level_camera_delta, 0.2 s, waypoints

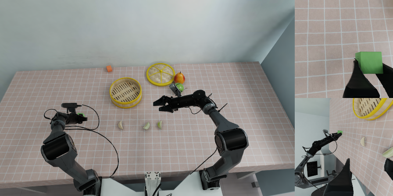R 45 805 488, -88 47 9, 48 87 8, 67. L -422 952 499, 7 87 49, 100 -4 -6, 33. Camera 1023, -1 83 56, 100 2 0

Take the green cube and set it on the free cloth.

R500500500500499500501 L491543499499497502485
